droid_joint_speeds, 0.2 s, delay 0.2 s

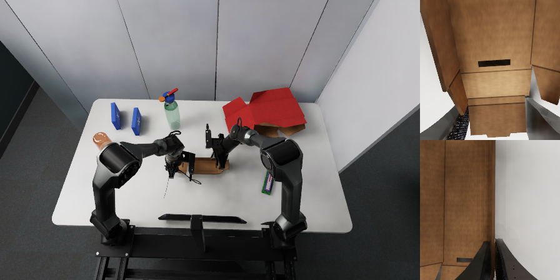R joints 27 117 -67 38 39 -92, 316 -52 36, 0 43 -90, 100 1 1, 2. L joints -38 113 -62 13 44 42, 288 132 17, 11 16 -98, -99 -2 -12, 46. Camera -158 -40 978, 51 1 -86, 2 -100 0

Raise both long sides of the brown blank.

[0.00, 0.01, -0.01, 0.00, 0.00, -0.01, 1.00, -0.02, -0.03, 0.05, 0.06, -0.07, -0.06, 0.59]
